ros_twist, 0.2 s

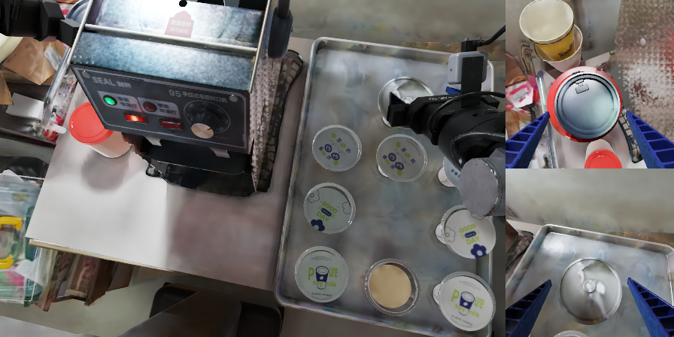R 517 -398 143, 76 21 -62, 26 -97 0, 102. L 501 201 254, 59 -22 -77, -35 -94 0, 103. Camera 186 -174 710, 24 9 -97, 18 -98 -5

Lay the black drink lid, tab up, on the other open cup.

right_twist: {linear: {x: 0.000, y: 0.000, z: 0.000}, angular: {x: 0.00, y: 0.00, z: 0.00}}
right_gripper: {position: 0.103}
left_twist: {linear: {x: 0.000, y: 0.003, z: -0.001}, angular: {x: 0.00, y: 0.00, z: 0.00}}
left_gripper: {position: 0.103}
